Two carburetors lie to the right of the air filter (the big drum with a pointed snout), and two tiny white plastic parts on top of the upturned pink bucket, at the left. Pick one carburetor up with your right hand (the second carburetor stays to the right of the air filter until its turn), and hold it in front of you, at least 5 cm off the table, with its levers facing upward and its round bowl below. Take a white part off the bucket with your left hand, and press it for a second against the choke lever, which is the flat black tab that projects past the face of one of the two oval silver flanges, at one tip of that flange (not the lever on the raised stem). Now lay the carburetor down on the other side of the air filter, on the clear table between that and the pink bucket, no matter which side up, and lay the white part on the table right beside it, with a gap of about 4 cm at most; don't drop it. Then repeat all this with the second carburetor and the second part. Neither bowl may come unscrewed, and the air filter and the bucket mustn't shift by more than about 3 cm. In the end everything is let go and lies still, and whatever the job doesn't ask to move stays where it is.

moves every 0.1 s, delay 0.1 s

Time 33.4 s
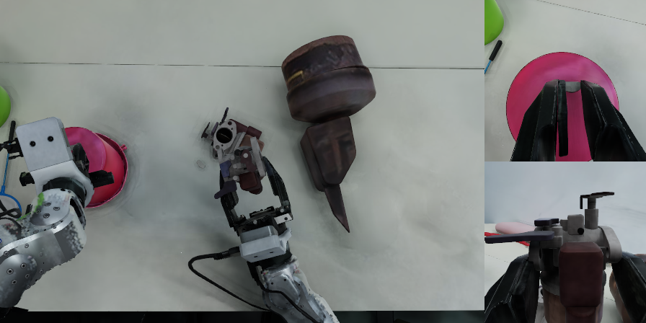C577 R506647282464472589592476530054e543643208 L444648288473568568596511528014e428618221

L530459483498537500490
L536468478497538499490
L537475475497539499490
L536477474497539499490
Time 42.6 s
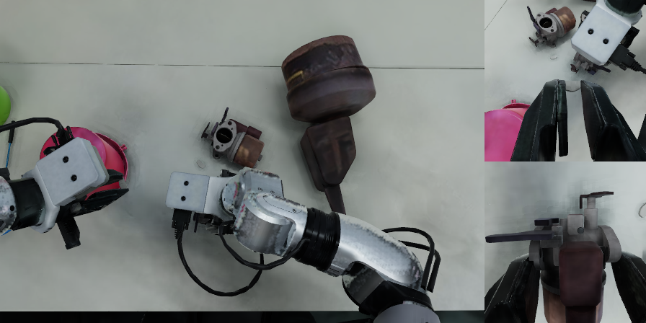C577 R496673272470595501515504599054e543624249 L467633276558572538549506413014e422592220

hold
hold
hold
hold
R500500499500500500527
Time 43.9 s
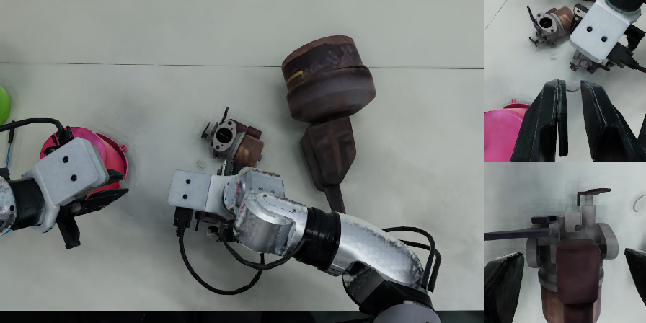C577 R497673273472596503516502599079e545624249 L467633276558572538549506413014e422593219

R503489499500500507500 L505510496500497500490
R507477498501500513500 L509521491501494499490
R511455498503499524500 L517536483501489497490
R511438498505498533500 L523544480503487496490
R513437502506498534500 L527548478503486495490
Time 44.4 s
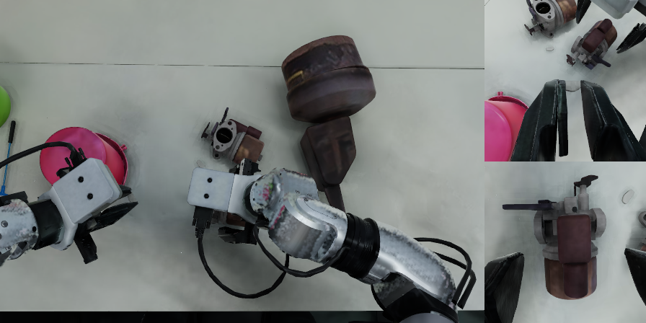C577 R503662272452588504517505598079e555624244 L471644270555571545559505420014e422599217

R511442506506498532500 L526552476503486497490
R509458508505498524500 L524554478502487498490
R509471509504499517500 L523555480501488499490
R505484506503499509500 L519550489501493500490
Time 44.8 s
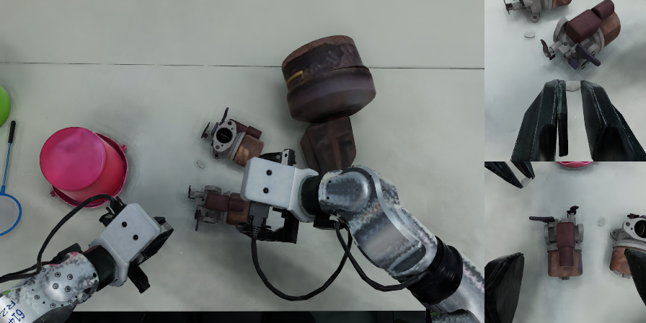C577 R506648273428569507514504599079e567623237 L479662264549567556573504432014e425615212

R503492504501500504500 L514546496
R501497501 L510533499
L509524498
L509515496
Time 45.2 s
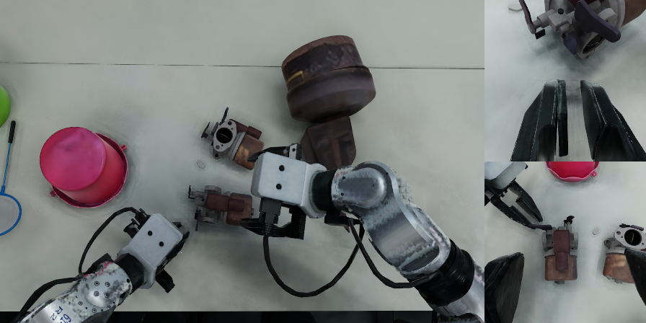C577 R507646274426566508513504599079e568623235 L481674264545567559576507435014e430625211

L510511497499502498490
L509506495499502498490
L508503495499502498490
L508501494499503499490
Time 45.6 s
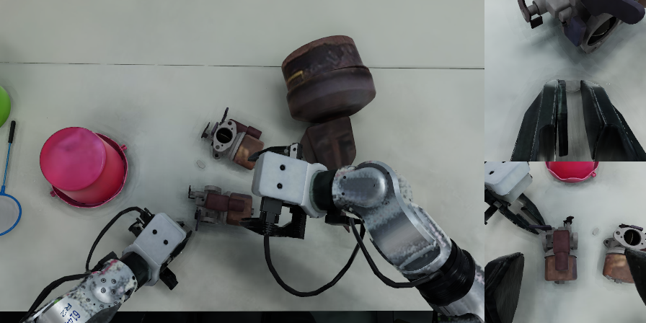C577 R507646274425566508514504599079e568623235 L482677265545567560576507435014e432627212

L508501494498502499490
L508501493498502499490
L508501493498502498490
L506500494
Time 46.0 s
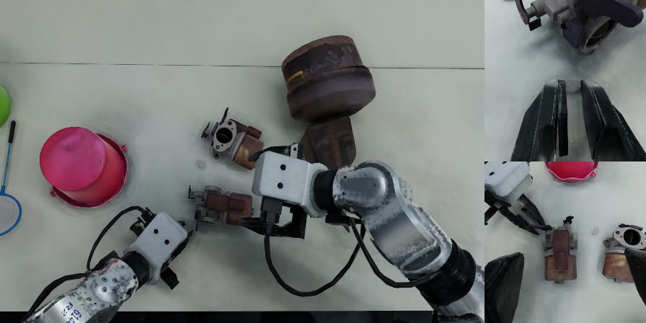C577 R507646274425566508514504599079e568622235 L482677265545567559576507435014e432627212

L504501495
L503500496
L502500498
hold
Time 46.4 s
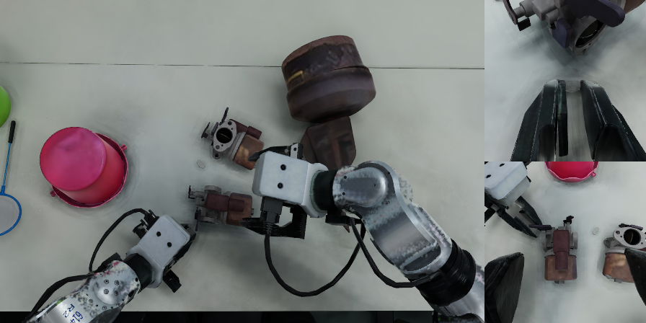C577 R507646274425566508514504599079e568622235 L484677264547567558575505434014e432627212

hold
hold
L500500500500500500514
L500500500500500500512
L499500500500500500509
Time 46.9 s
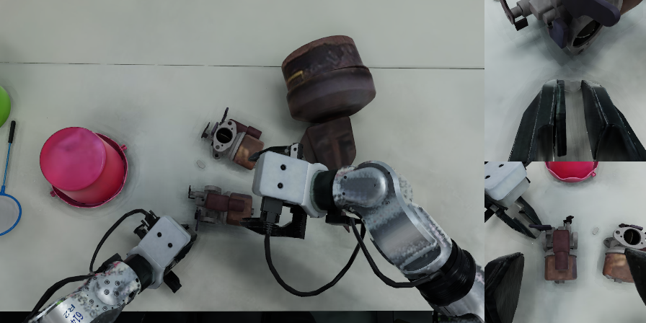C577 R507646274425566508514504599079e568622235 L484677264547567558575505434020e432627212

hold
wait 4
L498492499
L496484498
L493467495
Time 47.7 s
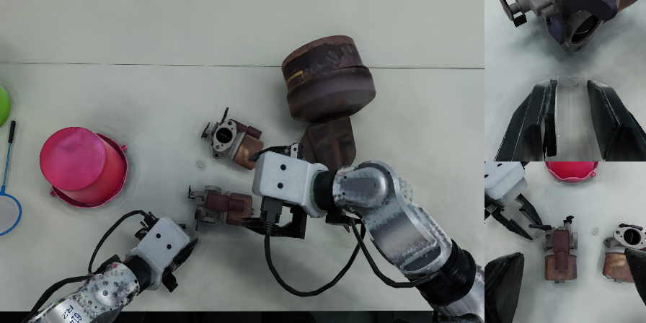C577 R507646274425566508514504599079e568622235 L483677263547568556574504433025e431626211

L491454495
L488454494
L489458495
L492469498503499498500
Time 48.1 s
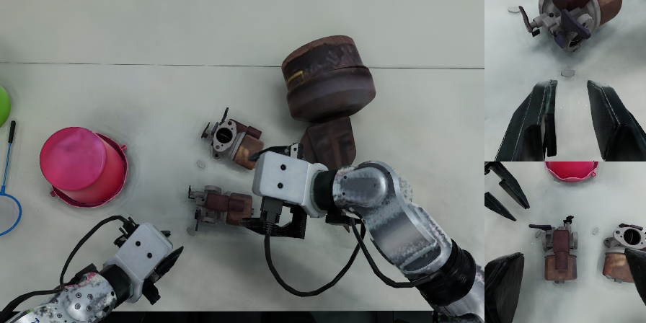C577 R507646274425566508514504599079e568622235 L478665259546569555574504433025e425616209

L495475502503499498500
L499485504503499498500
L499491505
L501495505
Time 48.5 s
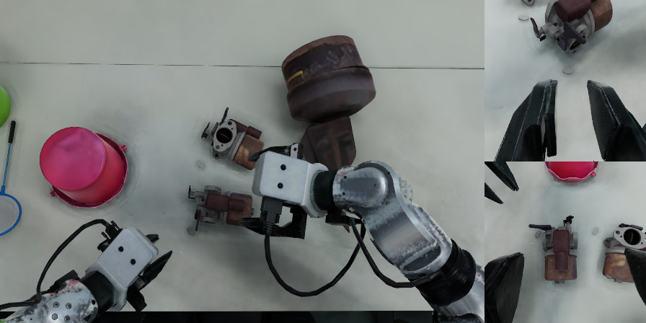C577 R507646274425566508514504599079e568622235 L476658258547568556574504433025e422609208

L501496504
L500497503
L500497503
L500498503
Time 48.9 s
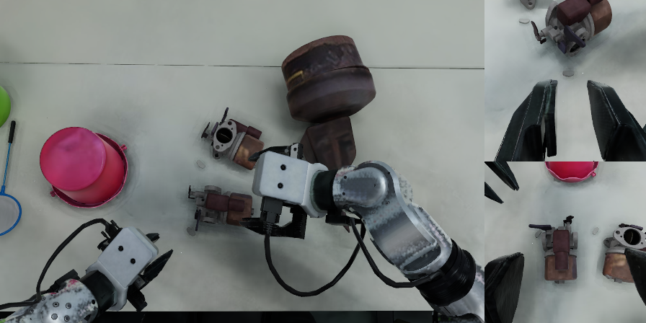C577 R507646274425566508514504599079e568622235 L476658258547568557574504433025e422609208

L500499502
hold
hold
hold
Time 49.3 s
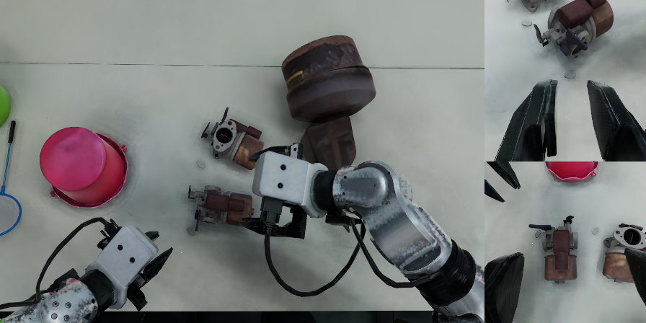C577 R507646274425566508514504599079e568622235 L476658259547567557575505434025e422609208

hold
hold
hold
hold
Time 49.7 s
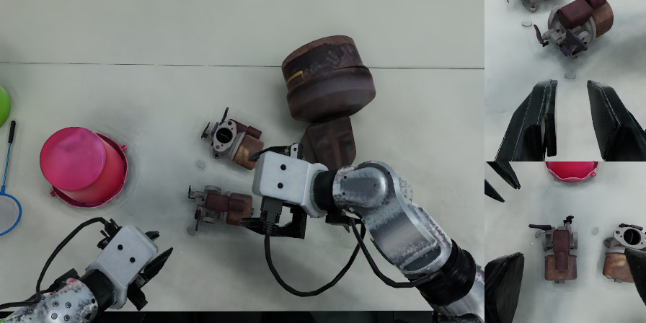C577 R507646274425566508514504599079e568622235 L476658259547567557575505434025e422609208

hold
hold
hold
hold
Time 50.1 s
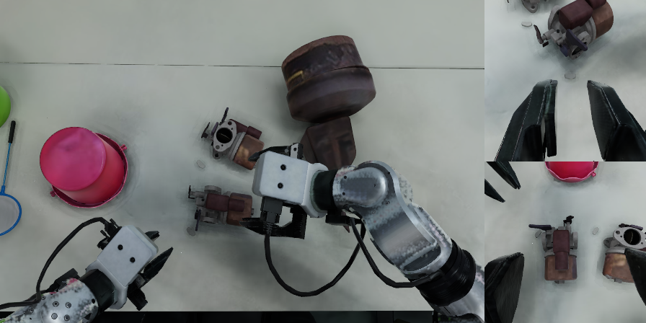C577 R507646274425566508514504599079e568622235 L476658259547567557575505434025e422609208

hold
hold
hold
hold
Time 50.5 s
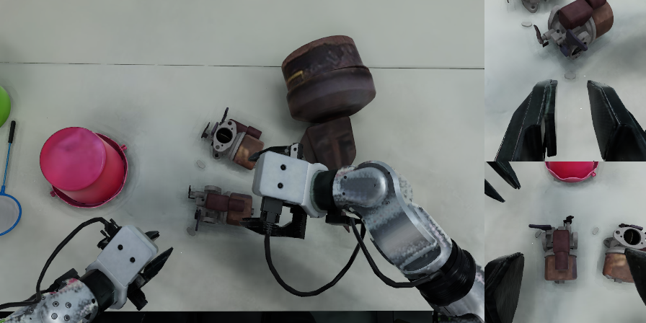C577 R507646274425566508514504599079e568622235 L476658259547567557575505434025e422609208

done
